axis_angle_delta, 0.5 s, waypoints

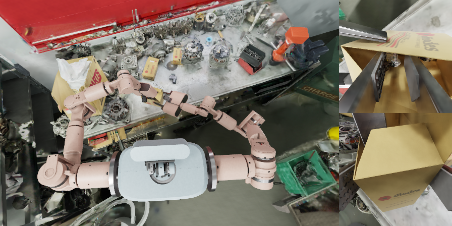R 461 18 176, 51 73 -44, 84 -53 10, 73. L 458 59 185, 3 -35 -94, 32 89 -32, 22. Camera -29 -20 1253, 34 -2 -94, -6 -100 0

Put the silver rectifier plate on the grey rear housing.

right position: 0.2 0.0 0.3; rotation: -0.33 -0.94 0.12 0.6; gripper: 3.2
left position: 0.0 -0.9 -2.4; rotation: 0.83 0.06 -0.56 0.1; gripper: 1.6
